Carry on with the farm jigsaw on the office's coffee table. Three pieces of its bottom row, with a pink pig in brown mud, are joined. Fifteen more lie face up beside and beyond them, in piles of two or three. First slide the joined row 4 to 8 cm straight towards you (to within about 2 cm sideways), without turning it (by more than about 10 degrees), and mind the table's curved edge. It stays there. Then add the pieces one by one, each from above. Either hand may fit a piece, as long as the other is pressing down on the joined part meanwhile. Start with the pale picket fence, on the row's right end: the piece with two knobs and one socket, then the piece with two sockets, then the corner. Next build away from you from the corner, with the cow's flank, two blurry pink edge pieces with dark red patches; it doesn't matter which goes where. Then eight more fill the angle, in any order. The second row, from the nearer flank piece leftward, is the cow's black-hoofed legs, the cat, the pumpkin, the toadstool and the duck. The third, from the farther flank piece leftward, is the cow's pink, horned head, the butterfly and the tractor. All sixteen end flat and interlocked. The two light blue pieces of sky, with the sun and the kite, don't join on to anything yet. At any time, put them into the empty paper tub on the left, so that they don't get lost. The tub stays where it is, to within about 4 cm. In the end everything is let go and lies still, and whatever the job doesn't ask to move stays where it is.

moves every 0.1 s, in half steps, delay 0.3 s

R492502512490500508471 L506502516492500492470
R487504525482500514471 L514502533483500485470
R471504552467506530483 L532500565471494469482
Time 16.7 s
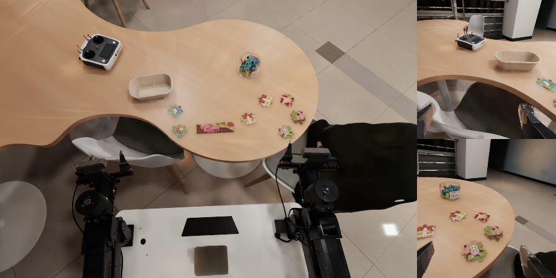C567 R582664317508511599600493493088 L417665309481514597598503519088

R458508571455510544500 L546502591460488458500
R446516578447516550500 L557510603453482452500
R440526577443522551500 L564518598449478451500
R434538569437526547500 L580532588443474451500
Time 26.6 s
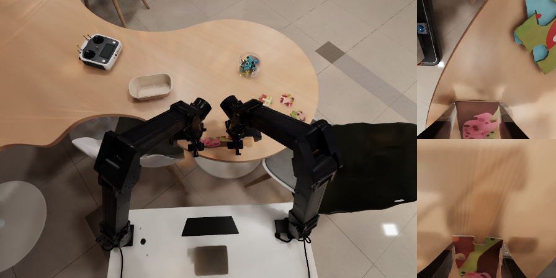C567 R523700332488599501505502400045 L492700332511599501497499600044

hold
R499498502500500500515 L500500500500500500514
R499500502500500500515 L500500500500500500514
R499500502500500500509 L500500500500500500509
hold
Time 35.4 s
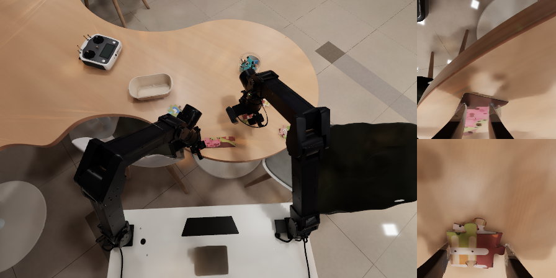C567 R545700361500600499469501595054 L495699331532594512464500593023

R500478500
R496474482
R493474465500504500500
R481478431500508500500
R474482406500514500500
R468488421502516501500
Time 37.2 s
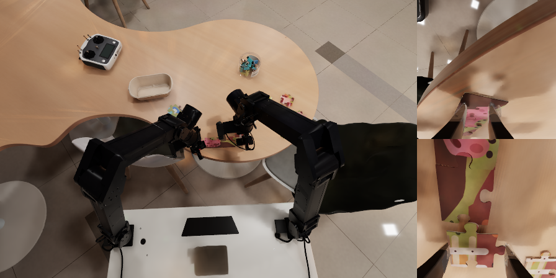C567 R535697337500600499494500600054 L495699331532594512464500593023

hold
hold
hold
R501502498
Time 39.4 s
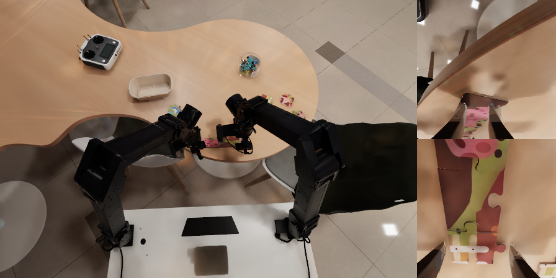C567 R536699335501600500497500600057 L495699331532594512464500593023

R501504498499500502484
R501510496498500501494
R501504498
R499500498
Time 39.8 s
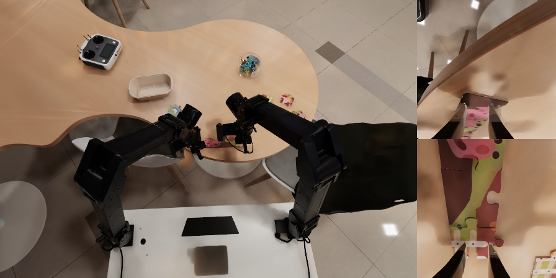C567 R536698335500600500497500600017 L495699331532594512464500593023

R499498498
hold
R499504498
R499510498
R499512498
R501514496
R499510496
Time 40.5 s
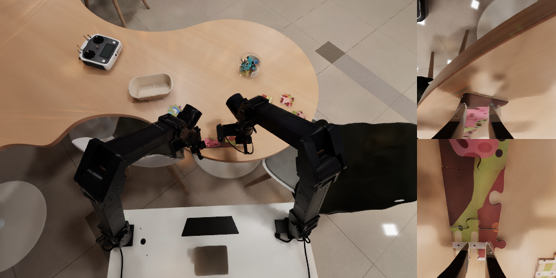C567 R536698334500600500497500600016 L495699331532594512464500593023

R499508498
R498504499
R499504498
R499504498
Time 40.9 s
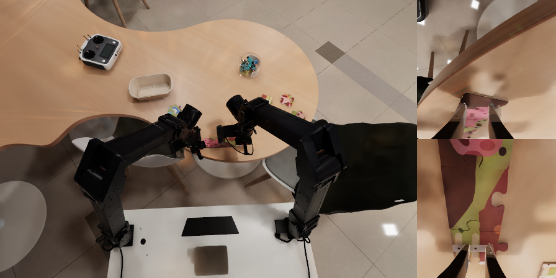C567 R536700334500600501497499600016 L495699331532594512464500593023

R499506498
R501504498
hold
hold
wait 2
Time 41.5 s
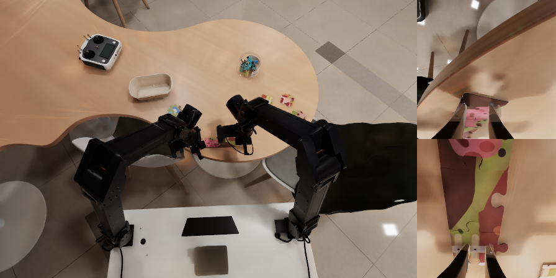C567 R536700334500600500497500600016 L495699331532594512464500593023

R500500500
R500498500
R500488500
R500476500
R500480500
R499486502
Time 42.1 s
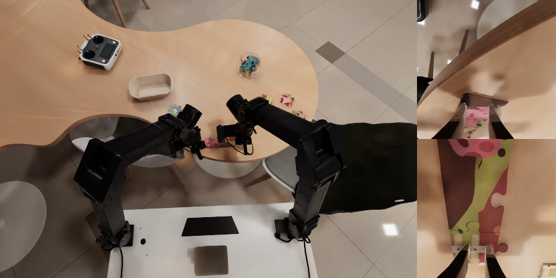C567 R536699334500600499497501600016 L495699331532594512464500593023

R499488502
R499488504
R499488504
R499490504
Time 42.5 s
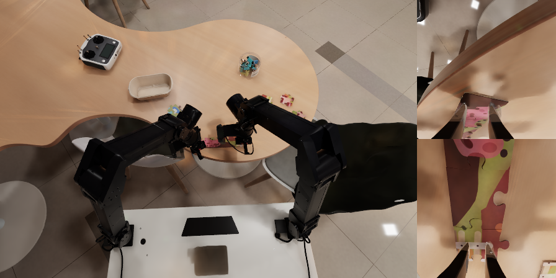C567 R536698333500600498497502600016 L495699331532594512464500593023

R499492502
R499494502
hold
hold
hold
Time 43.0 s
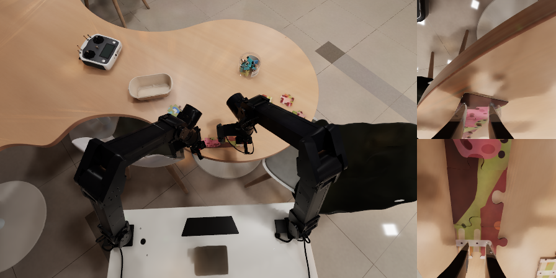C567 R536697334500600499497501600016 L495699331532594512464500593023

hold
R498492524500500500540
R493484550500498500540
R493484595500496500529
R498486624497496497510
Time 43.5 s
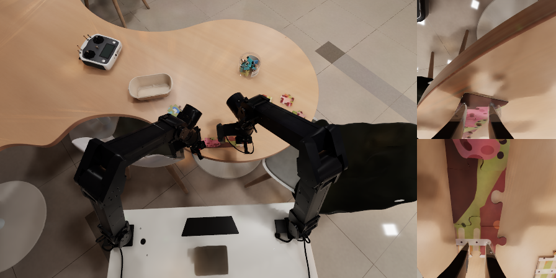C567 R535696335499600500497500600029 L495699331532594512464500593023

R508496602497494497500
R518504563495492496500
R524512525494492498500
R528518510496494499500
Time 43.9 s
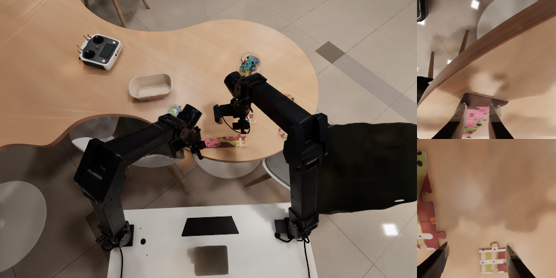C567 R533692357499600502496498600058 L495699331532594512464500593023

R525520500498494499500
R516518500500494500500
R510512501502494501500
R508506502502494501500
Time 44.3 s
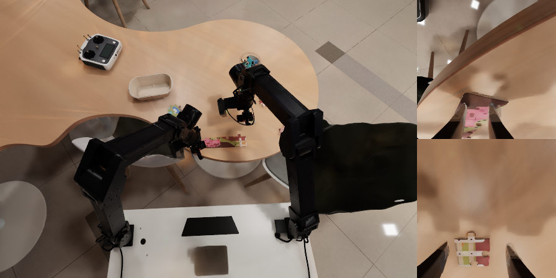C567 R538695360500600499491501600058 L495699331532594512464500593023

R508504500502494501500
R509506498502494501500
R508506500
R508504502
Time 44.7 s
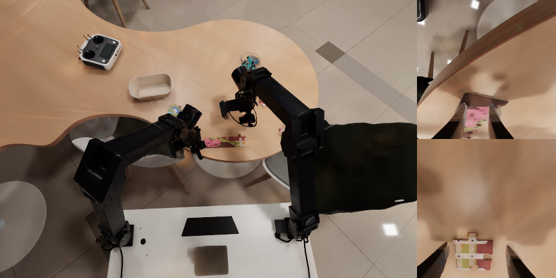C567 R540697359500600499488501599058 L495699331532594512464500593023

R506502502
R504500501
hold
hold
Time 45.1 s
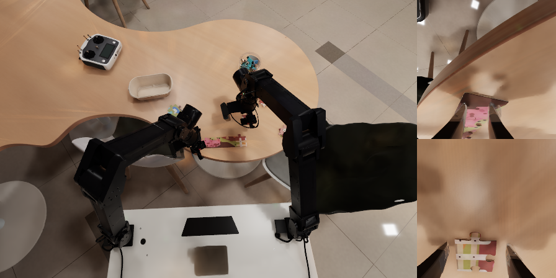C567 R541697359500600499487501599058 L495699331532594512464500593023

hold
hold
hold
hold
hold
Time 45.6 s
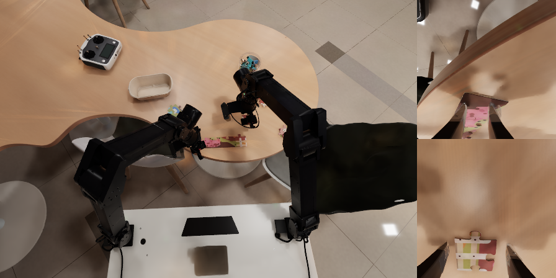C567 R541697359500600500486500599058 L495699331532594512464500593023

R506504502
R508510500
R510510501
R508510500
R508508500
R504508499
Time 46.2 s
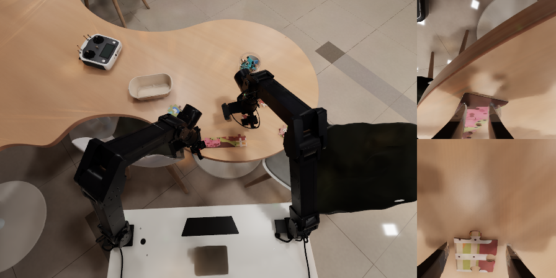C567 R542699359500600499486501599058 L495699331532594512464500593023

R502506499
hold
hold
hold
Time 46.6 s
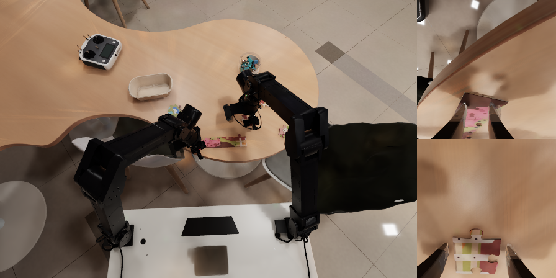C567 R543700359500600500486500599058 L495699331532594512464500593023

hold
R500500500500500500481
R500502500500500500481
R500502500500500500489
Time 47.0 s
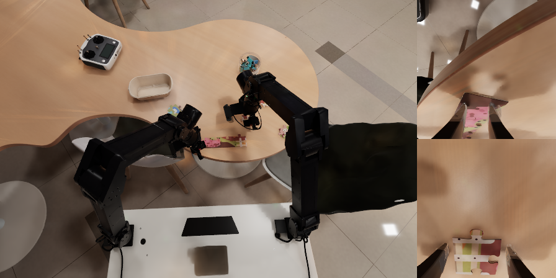C567 R543700359500600500486500599058 L495699331532594512464500593023

hold
hold
hold
R500490500500500500506
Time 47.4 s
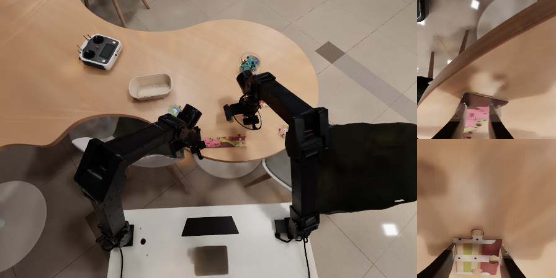C567 R543700359500600500486500599044 L495699331532594512464500593023

R500478500
R505472481498502499500
R509472461
R517478422498504501500
R521480398
R513486421501506502500
R501494451503506503500
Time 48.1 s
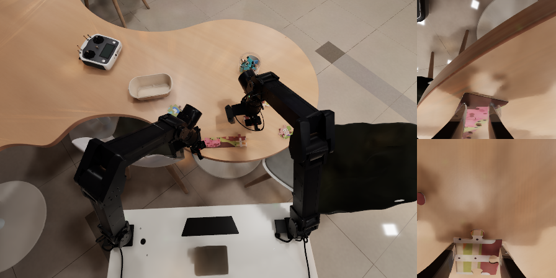C567 R547695348501600499487501599044 L495699331532594512464500593023

R494506476501506502500
R491510487499506502500
R489512493499506502500
R490512491499506502500
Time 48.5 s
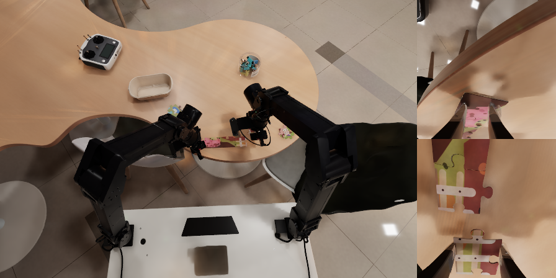C567 R548694339500600500489500599044 L495699331532594512464500593023

R492510492499506502500
R492506492499508502500
R491504494499506502500
R491506494499506502500
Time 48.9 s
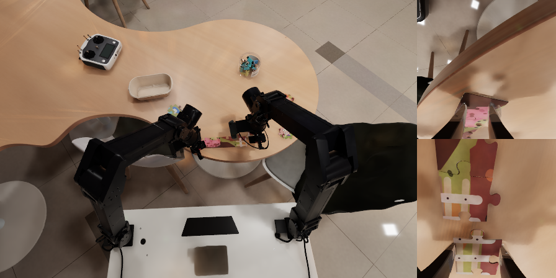C567 R547696337500600500492500600044 L495699331532594512464500593023

R494506492
R494504492
R495502496
R494500498
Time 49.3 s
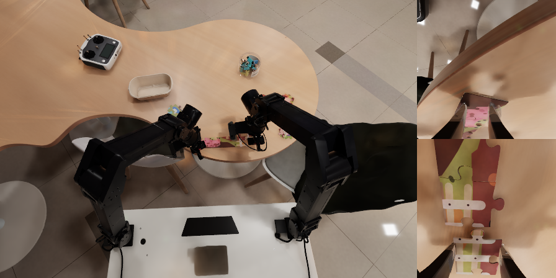C567 R547698336500600500495500600044 L495699331532594512464500593023

R496500499
R496500499
R496500499
hold
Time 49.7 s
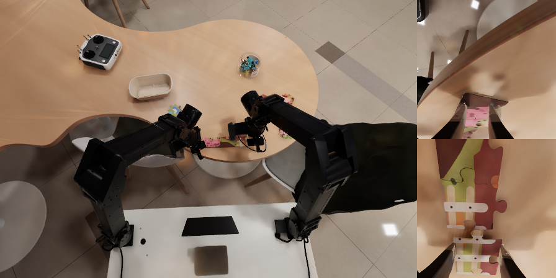C567 R546698336500600500495500600044 L495699331532594512464500593023

hold
hold
hold
hold
R499504496
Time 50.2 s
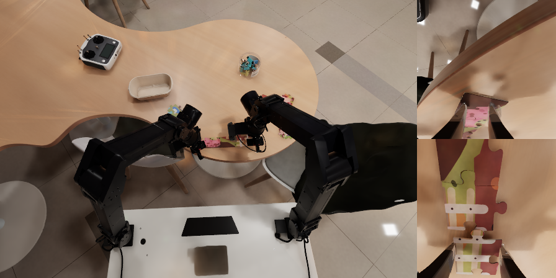C567 R546698336499600500496500600044 L495699331532594512464500593023

R498506491
R499508489
R498506493
R497502495
R499502498
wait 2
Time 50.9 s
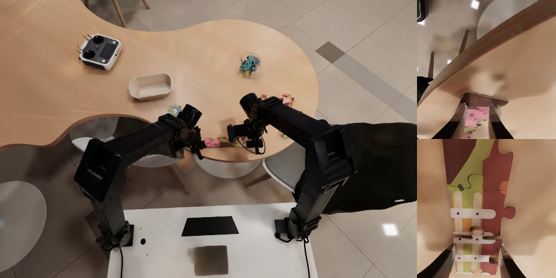C567 R545699334500600499496501600044 L495699331532594512464500593023

hold
hold
hold
hold
R500500500500500500514
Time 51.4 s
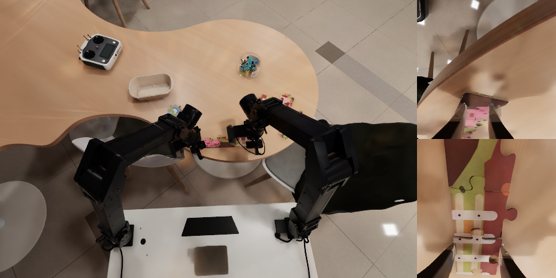C567 R545699334499600499496501600044 L495699331532594512464500593023

R500500500500500500511
R500500500500500500505
hold
hold
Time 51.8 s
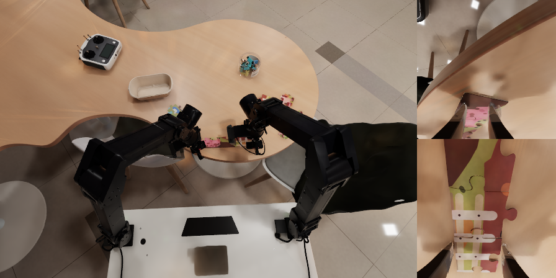C567 R545699334499600500496500600055 L495699331532594512464500593023

hold
R500492500
R500482500
R501476527500494500500
R502474554500486500500
R513476611499472498500
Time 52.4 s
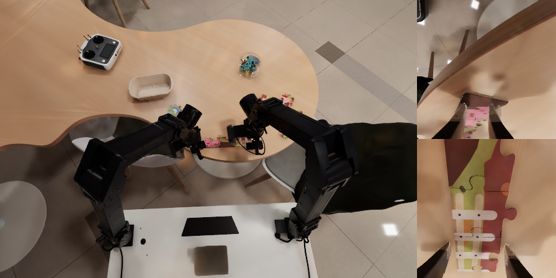C567 R545698334499600500496500600054 L495699331532594512464500593023

R523476651497458495500
R542484667497452495500
R556492654495448495500
R557504604499448496500
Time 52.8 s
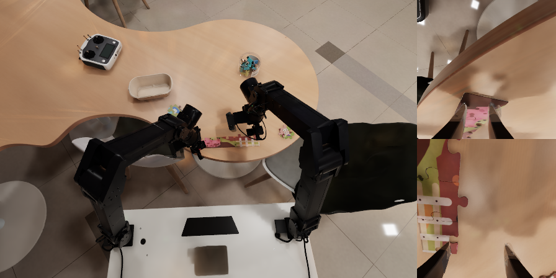C567 R546691361498600503479497598054 L495699331532594512464500593023

R553512556504446495500
R542512522503446497500
R535516508501448496500
R529518500499448496500
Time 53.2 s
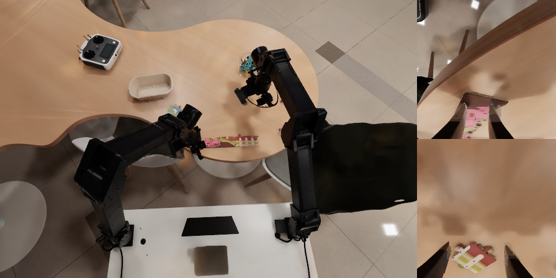C567 R556692381499600505451495587054 L495699331532594512464500593023

R521510499503448497500
R513502499499448498500
R508500500493450496500
R508506492491452495500
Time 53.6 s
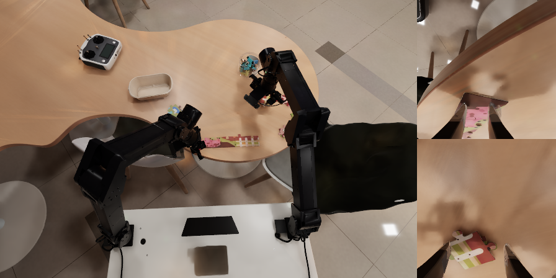C567 R561696381500600503429497571054 L495699331532594512464500593023

R509516482491454495500
R509512488494464498500
R509504496500476500500
R506498500502488499500
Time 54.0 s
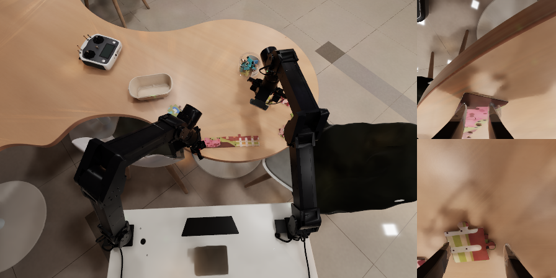C567 R561697380500600500412500547054 L495699331532594512464500593023

R504496501502494499500
R503494503
R504494501
R504494499
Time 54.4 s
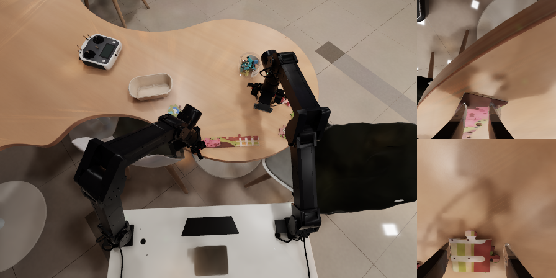C567 R562698380500600500408500538054 L495699331532594512464500593023

R504496499
R504496499
R502498499
hold
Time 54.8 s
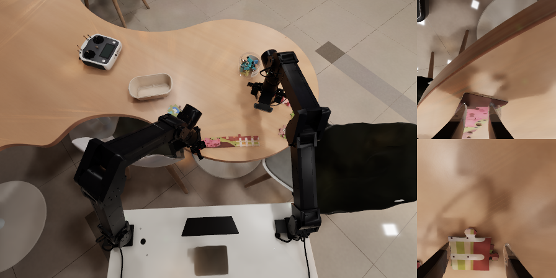C567 R562697380500600500407500538054 L495699331532594512464500593023

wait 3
R505504504
R509508506
R505508505
R504516499
R507514498
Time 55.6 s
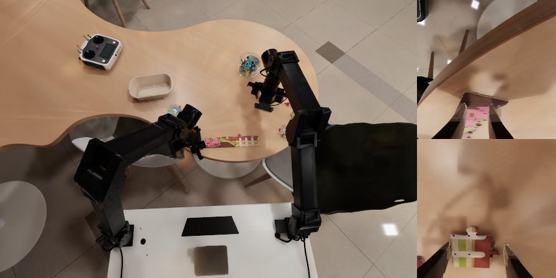C567 R562696381500600501407500537054 L495699331532594512464500593023

R505514497
R504508501500502500500
R502504501
R500504500
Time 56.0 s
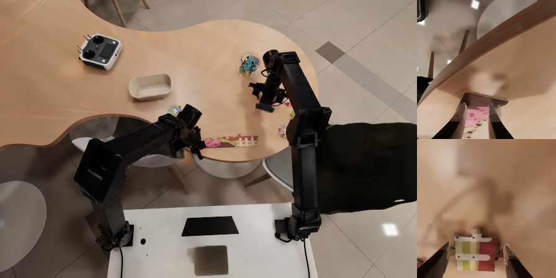C567 R564699380500600499407501538054 L495699331532594512464500593023

R500506500
hold
R499500504
R499500504
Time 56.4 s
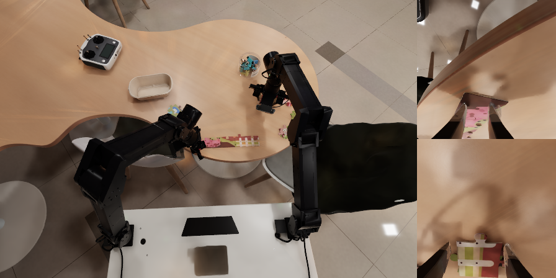C567 R564700379500600498407501538054 L495699331532594512464500593023

hold
hold
hold
hold
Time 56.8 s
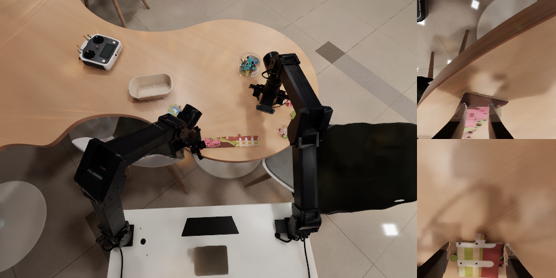C567 R564700379500600499407501538054 L495699331532594512464500593023

hold
R500500500500500500483
R501500498500500500483
R501500498500500500491
R501500498500500500495
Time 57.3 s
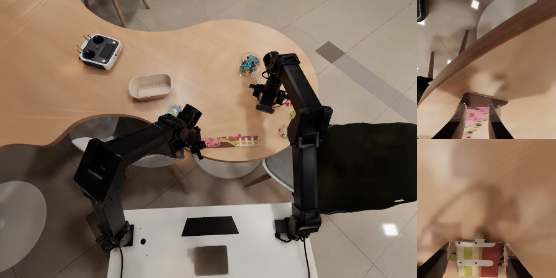C567 R564700380500600499408501538045 L495699331532594512464500593023

R501500498500500500495
R501500498498500499495
R500490500500500500505
R499480502
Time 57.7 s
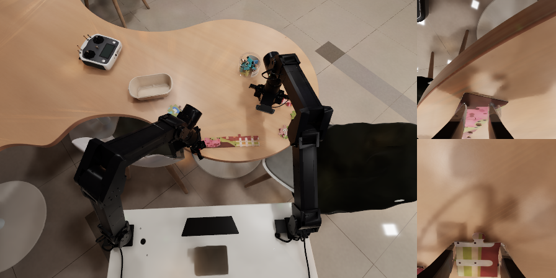C567 R564700379500600499408501538043 L495699331532594512464500593023

R497480474499506502500
R495484449498514501500
R488484406499528502500
R483478373503538503500
